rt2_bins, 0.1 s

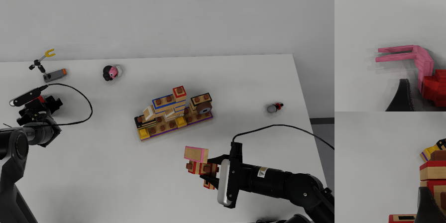R 156 -106 199, 36 73 -59, 92 -19 33, 31. L 455 417 20, 72 44 -54, 50 -86 -3, 60. Camera 5 1 853, 43 -3 -90, -6 -100 1

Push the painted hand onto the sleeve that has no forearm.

0 128 128 128 128 128 128 204 128 128 129 128 128 128 100
